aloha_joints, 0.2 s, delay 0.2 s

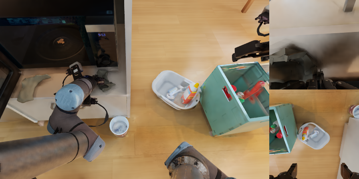R joints 44 -126 112 -95 -71 -40, 373 -371 326, 46 -1 -89, 3 100 0, 88. L joints 47 -80 144 -195 -63 -27, 522 167 40, 74 -6 -66, 8 100 0, 8. Camera 77 3 649, 51 -5 -86, -5 -100 3
[0.829, -1.402, 2.519, -3.405, -1.099, -0.467, 0.09, 0.769, -2.202, 1.946, -1.660, -1.242, -0.706, 1.00]

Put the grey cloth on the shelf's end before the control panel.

[0.842, -1.374, 2.524, -3.433, -1.097, -0.465, 0.43, 0.769, -2.202, 1.946, -1.660, -1.242, -0.706, 1.00]
